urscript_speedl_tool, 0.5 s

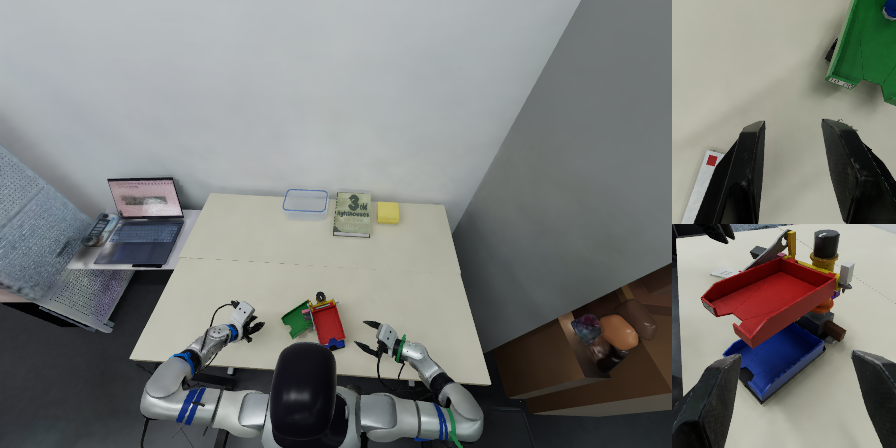R 62 894 267, -86 26 43, 45 0 89, 60. L -275 917 314, 45 72 54, 81 -6 -59, 30. Camera 1021, -2 79 62, 100 2 0

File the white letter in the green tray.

speedl(in_tool([0.000, 0.000, 0.000, 0.00, 0.00, 0.00]), a=5) # right
rq_move(67) # right
speedl(in_tool([-0.086, -0.071, -0.033, -0.12, -0.21, 0.22]), a=5) # left
rq_move(3) # left
